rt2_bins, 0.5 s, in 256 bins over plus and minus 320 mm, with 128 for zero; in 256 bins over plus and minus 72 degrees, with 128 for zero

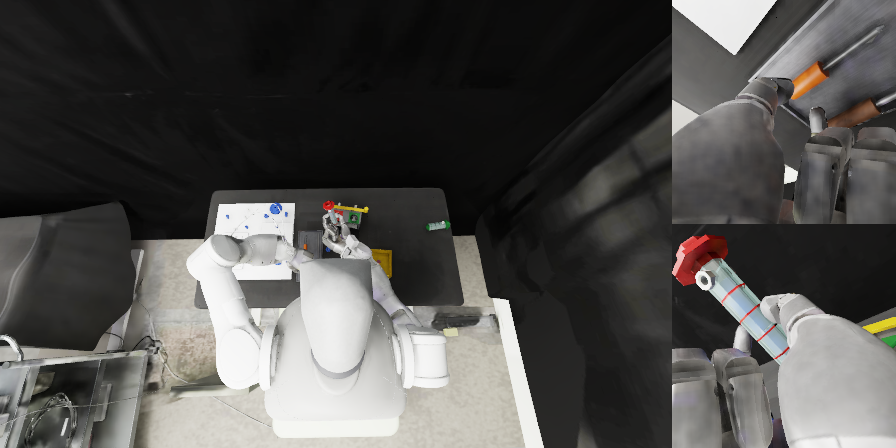R 522 13 194, 93 10 36, 3 -98 20, 21, tips -39 -81 196, -38 -109 196, -19 -77 100, 0 -79 94, 19 -84 81. L 316 142 37, 0 6 -100, -7 -100 -6, 27, tips -43 80 196, -41 114 196, -17 76 101, 2 78 95, 22 81 85. Camera 48 -4 1268, 37 0 -93, -1 -100 -1

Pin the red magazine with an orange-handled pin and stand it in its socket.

0 128 128 128 128 128 128 255 128 128 128 128 128 128 128 128 128 128 128 128 128 128 128 128 129 121 128 128 129 206 129 129 127 128 127 128 128 128 128 128 128 128 128 128 128
